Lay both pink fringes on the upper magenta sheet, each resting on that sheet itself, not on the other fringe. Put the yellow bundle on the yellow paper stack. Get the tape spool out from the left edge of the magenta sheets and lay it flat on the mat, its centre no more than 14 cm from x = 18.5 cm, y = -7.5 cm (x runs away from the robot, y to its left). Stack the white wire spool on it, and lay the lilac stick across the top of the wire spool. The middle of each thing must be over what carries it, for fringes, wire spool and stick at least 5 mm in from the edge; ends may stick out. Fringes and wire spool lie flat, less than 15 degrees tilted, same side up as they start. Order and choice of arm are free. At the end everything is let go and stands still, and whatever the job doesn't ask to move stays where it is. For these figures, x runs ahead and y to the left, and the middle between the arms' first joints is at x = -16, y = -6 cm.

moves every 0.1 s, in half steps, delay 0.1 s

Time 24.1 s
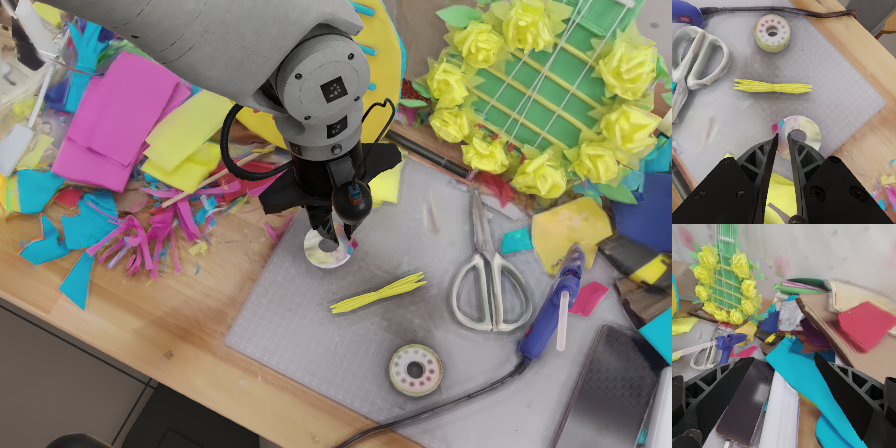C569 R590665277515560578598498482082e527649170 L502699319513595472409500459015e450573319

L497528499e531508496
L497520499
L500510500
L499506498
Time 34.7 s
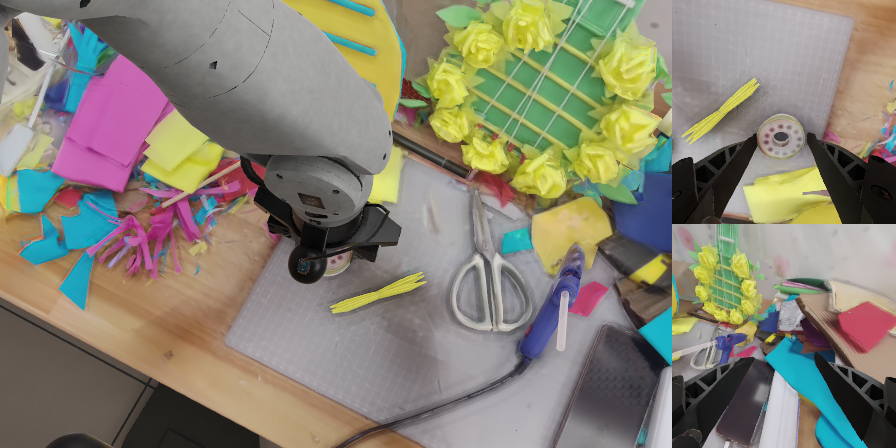C569 R590665277515560578598498482082e527649170 L497701318500600500404500528064e460565315

hold
hold
L500486500
L500474500
L500466500
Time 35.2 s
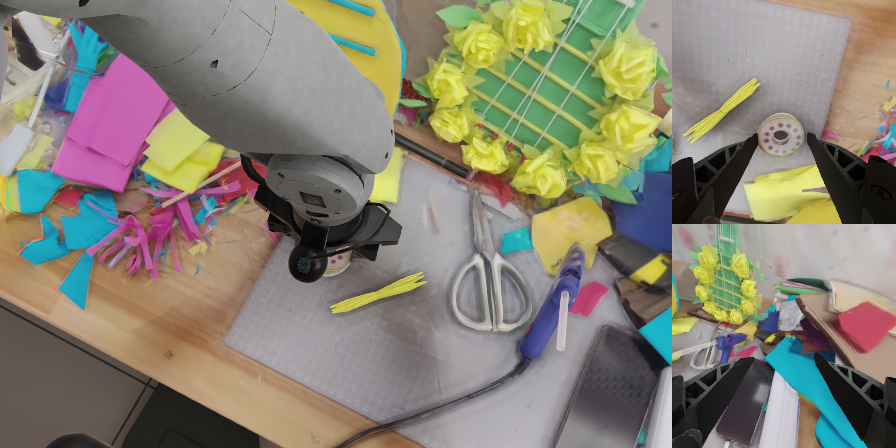C569 R590665277515560578598498482082e527649170 L498699318499600500404499528064e460563314

L501466502
L501480502
L500492500
hold
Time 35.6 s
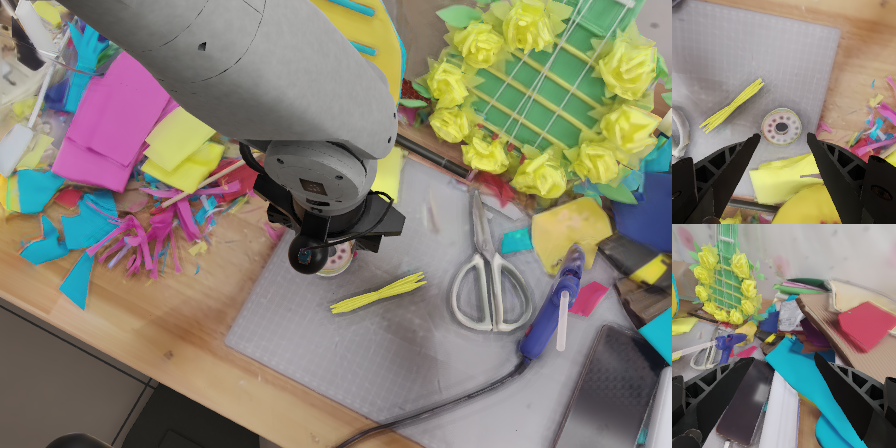C569 R590665277515560578598498482082e527649170 L498694318500600500404500529064e459560313

hold
hold
L502500499502504499500e502498499
L512500502509518496500e514492492
L526502500514538492500e533486481
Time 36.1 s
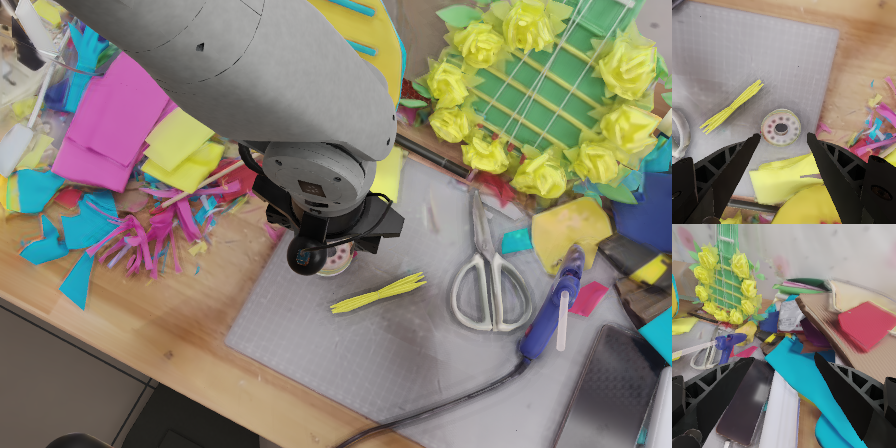C569 R590665277515560578598498482082e527649170 L498694318500600502405500531064e460559313

L535500491518556492500e549482472
L540500481520566491500e557480465
L540500461516570491500e561480459
L531500450510570493500e557482456
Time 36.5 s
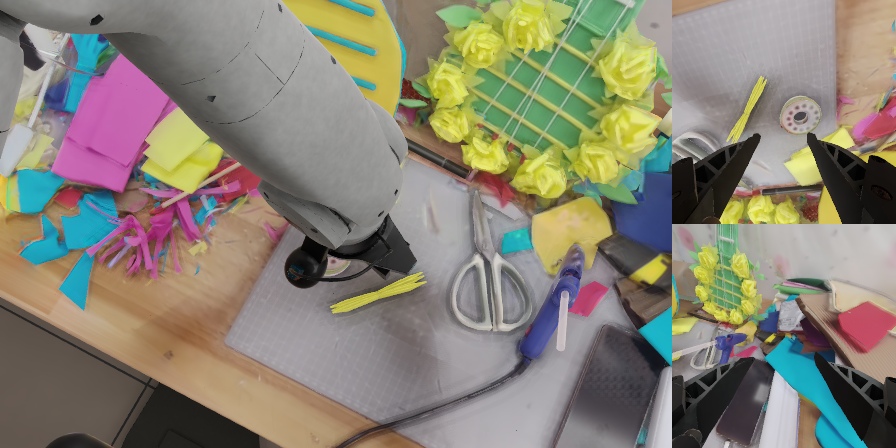C569 R590665277515560578598498482082e527649170 L507694314513598512429500571064e470556306

L520502446505564496500e550484459
L507502451502552499500e540488466
L499502468500532500500e525494476
L499500487500514500500e510496489
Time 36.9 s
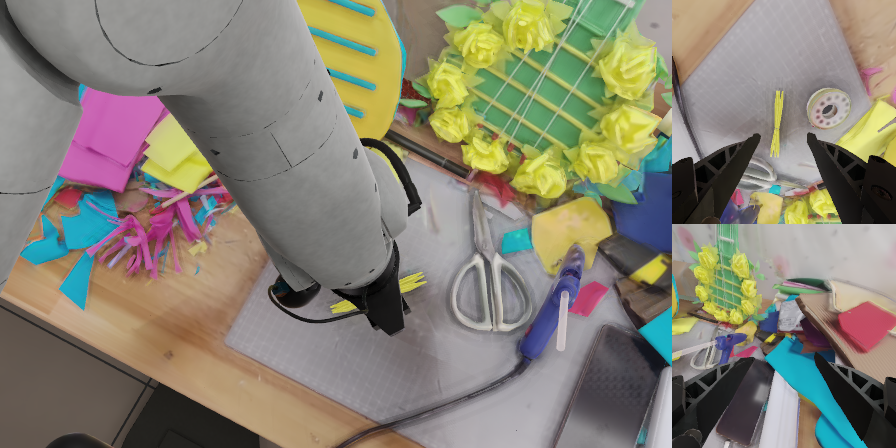C569 R590665277515560578598498482082e527649170 L510695305519598508459501591064e477553300

hold
hold
hold
hold
L500506500500502500464
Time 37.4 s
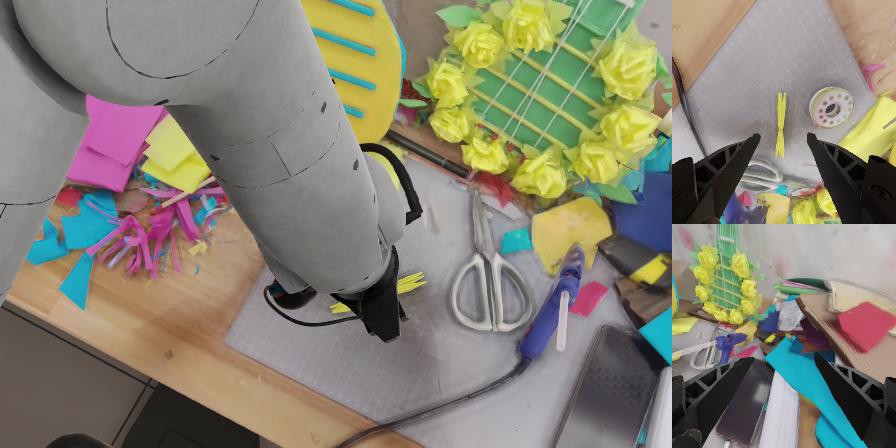C569 R590665277515560578598498482082e527649170 L510695305519598508460500592064e478553299

L502510499500506500464
L502514499500508500477
L502516499500506500495
L504526500e495528519
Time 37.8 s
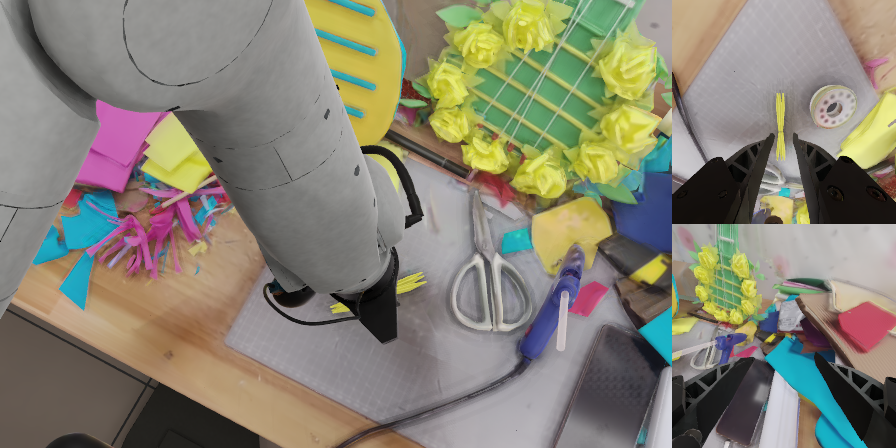C569 R590665277515560578598498482082e527649170 L511696305520598508464500593028e479555300

L507536501e495538524
L506530498
L503522497
L502510499
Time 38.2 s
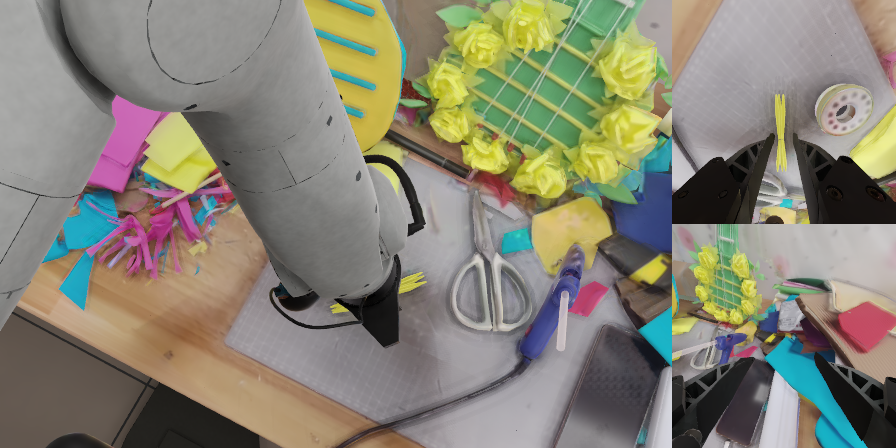C569 R590665277515560578598498482082e527649170 L512702305520598507465500594028e479560303

L500504500
L501502502500500500479
L501502502500500500479
L498502501500500500489
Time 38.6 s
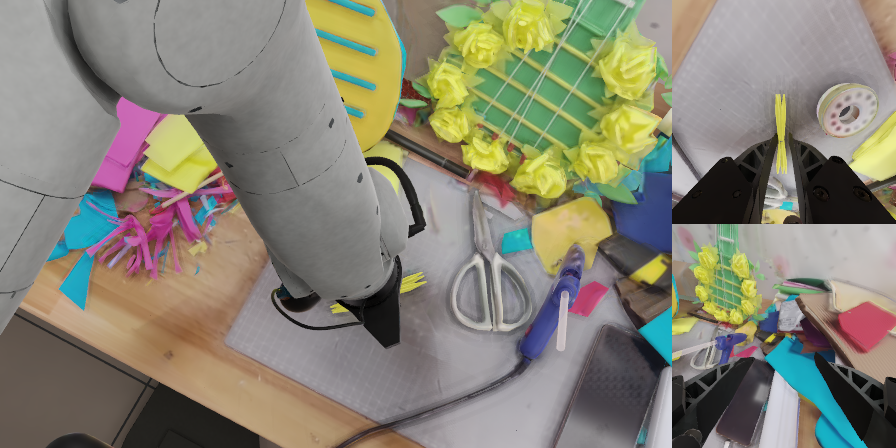C569 R590665277515560578598498482082e527649170 L512702305520598507465500594006e479561303

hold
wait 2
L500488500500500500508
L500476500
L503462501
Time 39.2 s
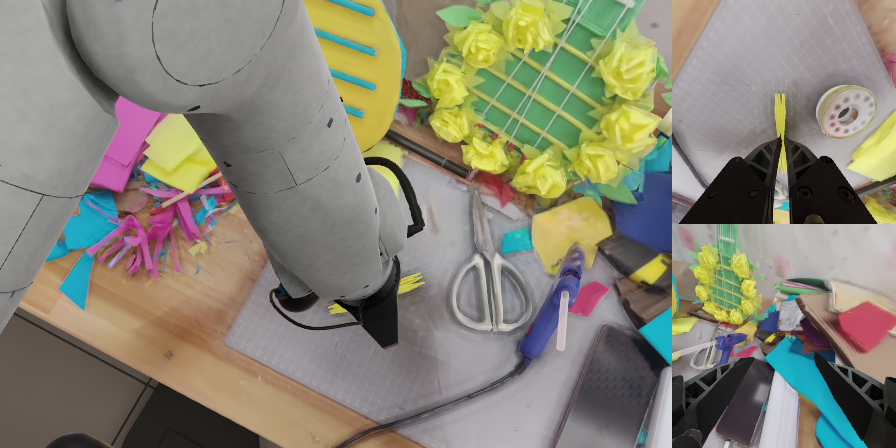C569 R590665277515560578598498482082e527649170 L511701305519598507465500594006e478559303

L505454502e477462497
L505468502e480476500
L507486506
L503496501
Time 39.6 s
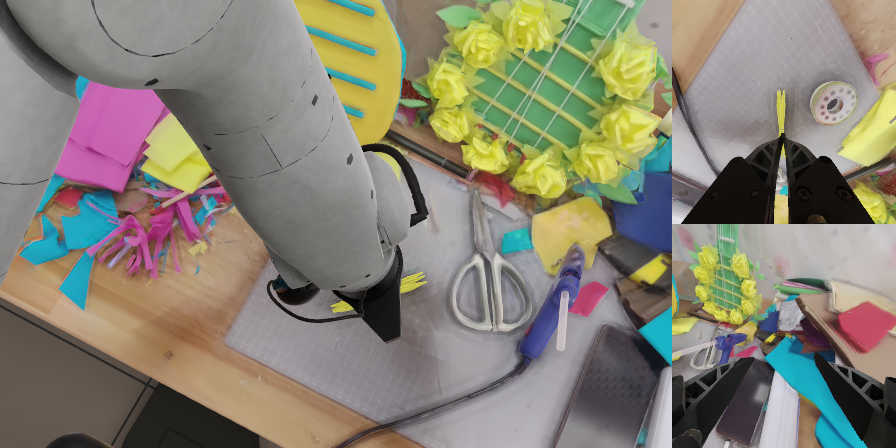C569 R590665277515560578598498482082e527649170 L511695305520598507465500594004e476555302

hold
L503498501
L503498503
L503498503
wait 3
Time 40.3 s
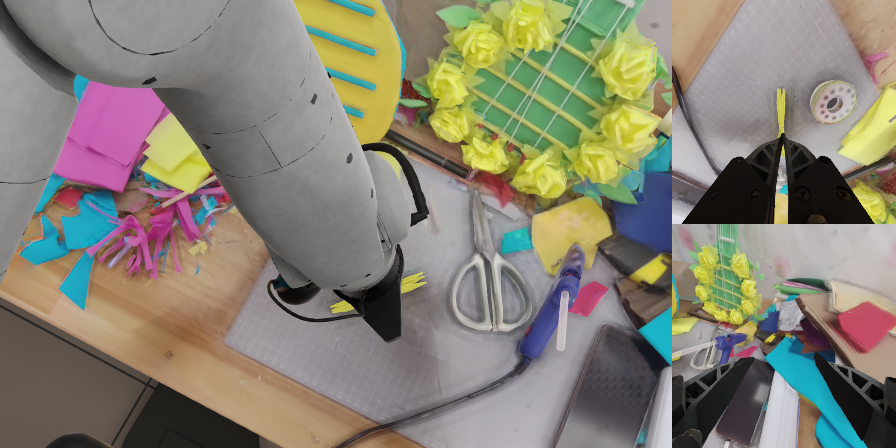C569 R590665277515560578598498482082e527649170 L512695305520598507465500594004e476555302

hold
L500500500500500500524
L500500500500500500524
L500500500500500500514
hold
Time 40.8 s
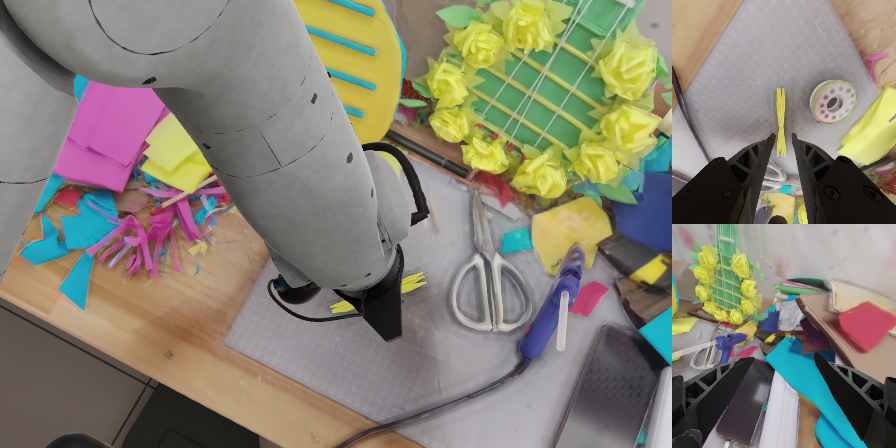C569 R590665277515560578598498482082e527649170 L512695305520598507465500594027e476555302

hold
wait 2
L497512497500504500500
L496522495500506500500
L493526494499506503500
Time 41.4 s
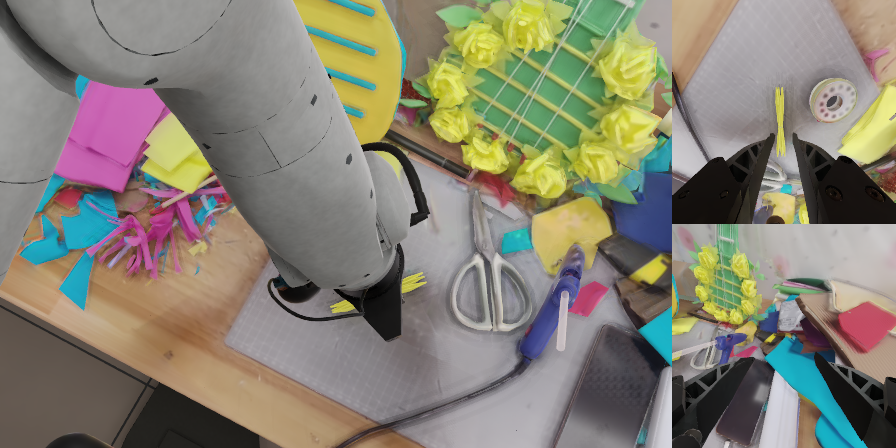C569 R590665277515560578598498482082e527649170 L512697305521598507467500594028e476556302

L495516493
L498514496
L501514497
L501514497
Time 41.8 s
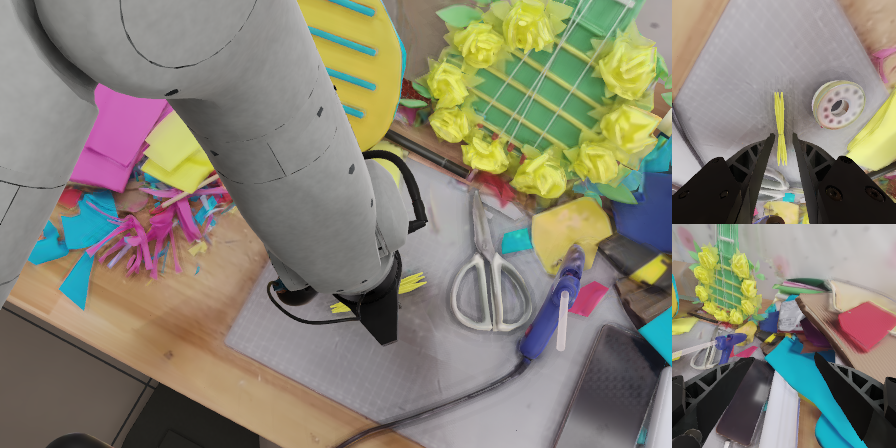C569 R590665277515560578598498482082e527649170 L512699305520598507468500595028e477558303

L499512498
L499512498
L499512498e497512508
L499512498e497514508
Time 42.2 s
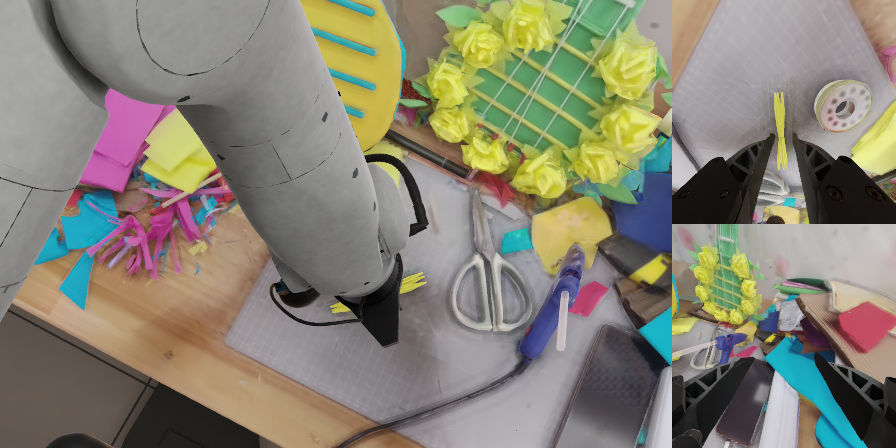C569 R590665277515560578598498482082e527649170 L512701305520598507468500595028e478560304

L501510497
L499506498
L498502496
L498502496500500500478
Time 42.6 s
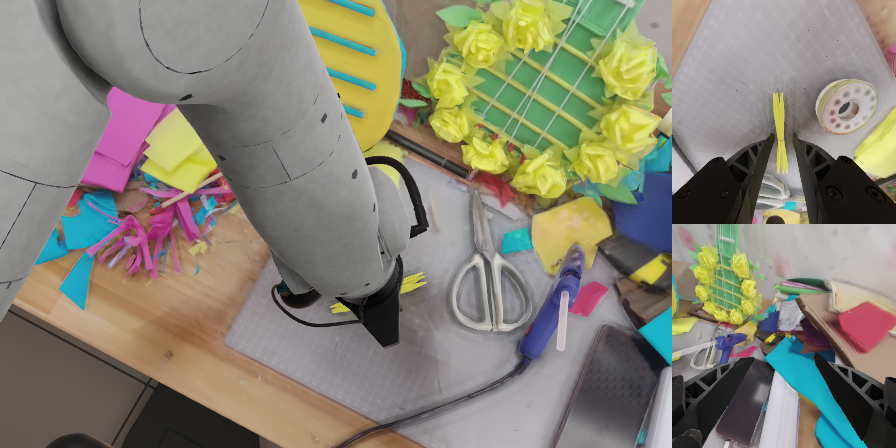C569 R590665277515560578598498482082e527649170 L512702305520598507468500595028e478561304

L498502496500500500478
L498502496500500500489
hold
hold
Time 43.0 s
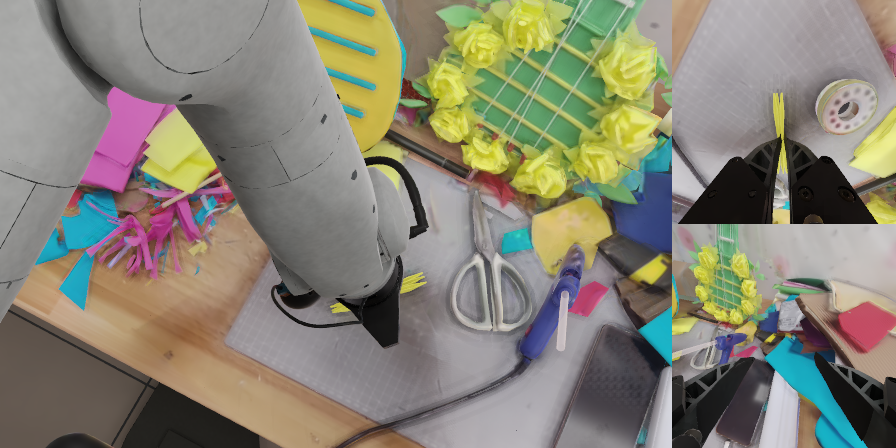C569 R590665277515560578598498482082e527649170 L512702305520598507468500595006e478561304

hold
L499500498498500501507
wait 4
L500488500
L500476500
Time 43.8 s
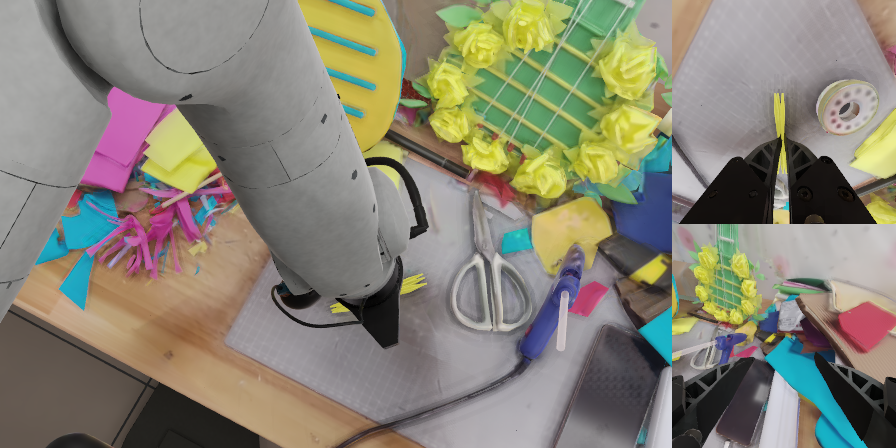C569 R590665277515560578598498482082e527649170 L512702304519598506468501595006e477560304

L502462506
L503454507
L506468508
L506484508
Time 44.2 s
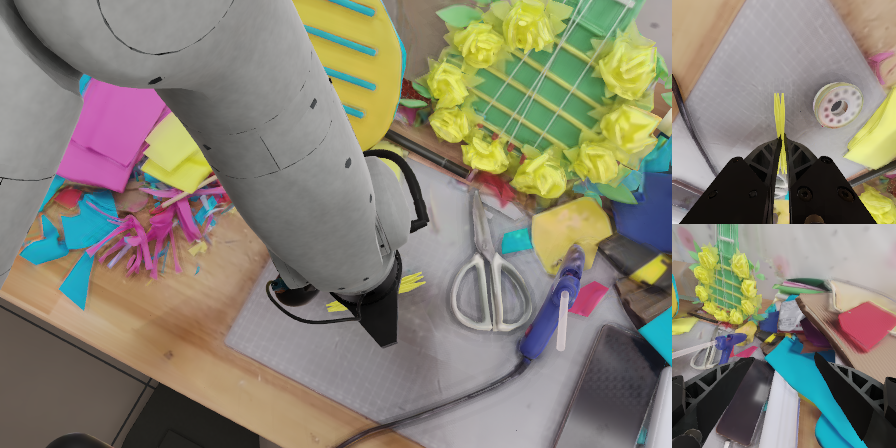C569 R590665277515560578598498482082e527649170 L511696304519598506468501595006e476556303

L504496505
L504496505
L504496505
L502496506
L502498506
hold
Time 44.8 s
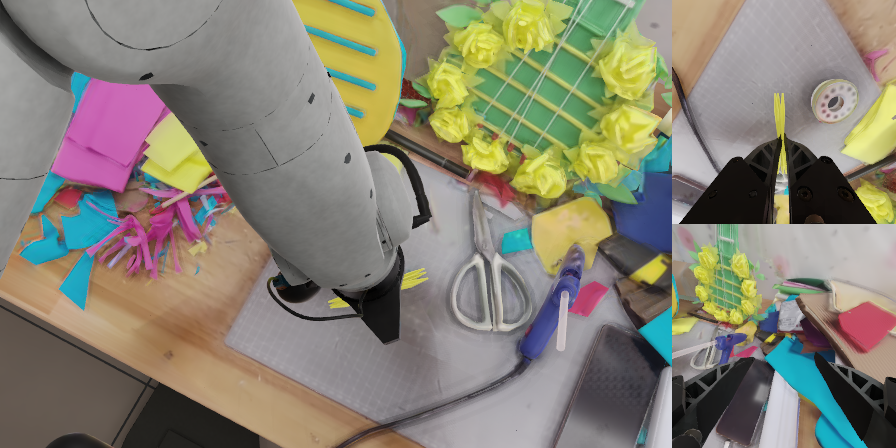C569 R590665277515560578598498482082e527649170 L512695305519598506468500595006e475555303

L503500523502498499500e495502504
L504502570501490497500e485510515
L499502629499482498500e471518528
L482500662500478500500e463524535
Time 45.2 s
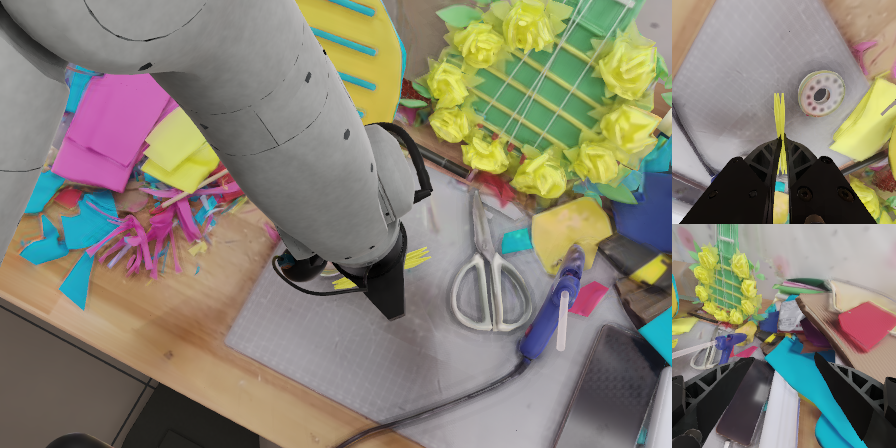C569 R590665277515560578598498482082e527649170 L512695317520598506463502593006e472556305

L471498656503478501500e463524531
L470500607503484501500e475518522
L485502546503494501500e489508509
L492502508
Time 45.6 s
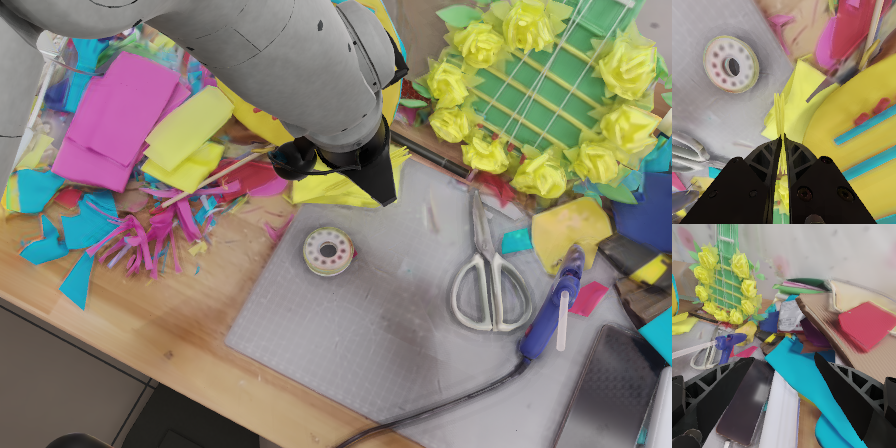C569 R590665277515560578598498482082e527649170 L508694339519598510453500588006e468559310

hold
hold
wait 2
L500516500
L500530500
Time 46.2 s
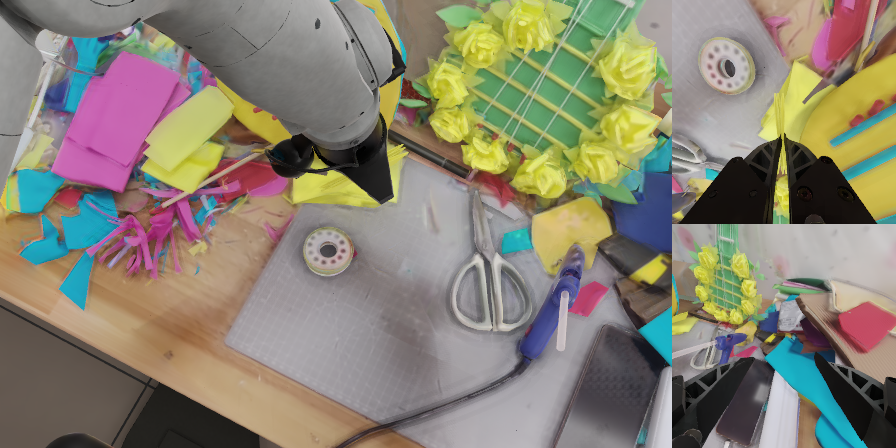C569 R590665277515560578598498482082e527649170 L508695340518598510453500588006e467561310

L499530498
L498524496
L500518500
L500516500
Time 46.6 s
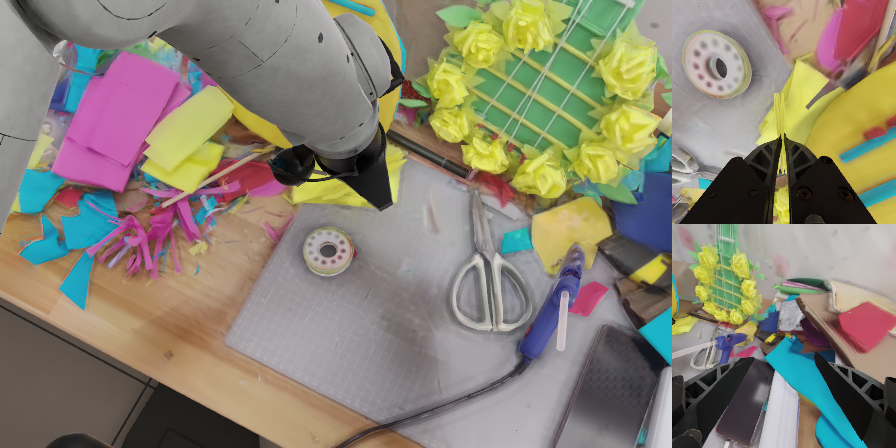C569 R590665277515560578598498482082e527649170 L508700339518598510453500588006e468564311

L500508500
hold
L498502501500500500519
L500502500500500500519
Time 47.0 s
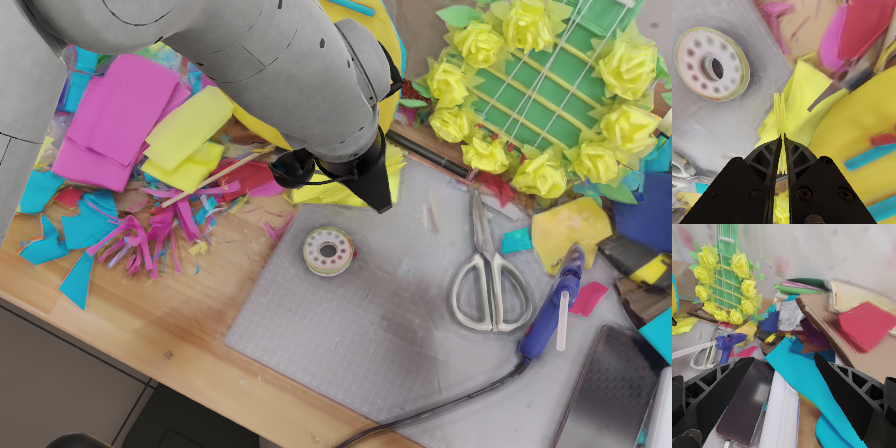C569 R590665277515560578598498482082e527649170 L508701339518598510453500588012e468565311

L500502500500500500511
hold
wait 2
L497480499
L492460497
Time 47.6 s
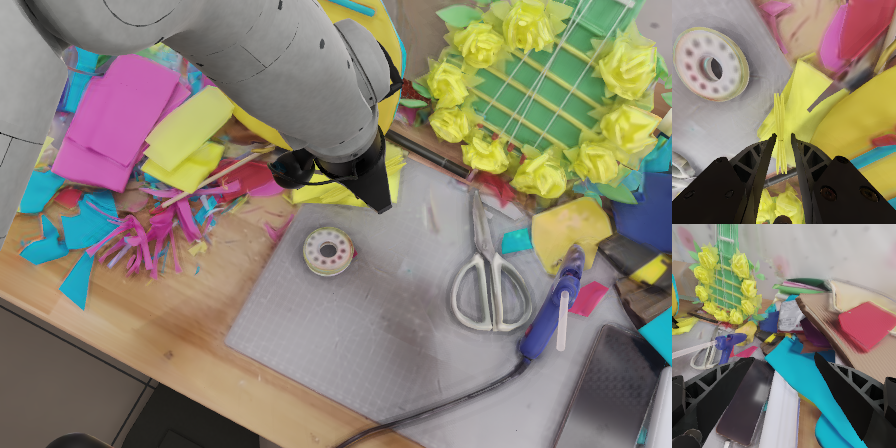C569 R590665277515560578598498482082e527649170 L508700339518598510453500588023e468564311

L496450500500500500520
L499452503500500500520
L502454504499500498512
L503454501
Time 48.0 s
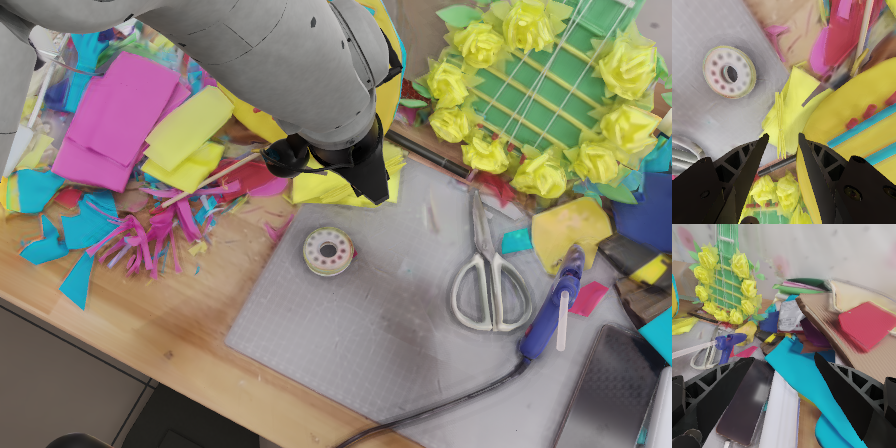C569 R590665277515560578598498482082e527649170 L507692339518598509453500588043e466557309

L503470501
L503486501
hold
hold
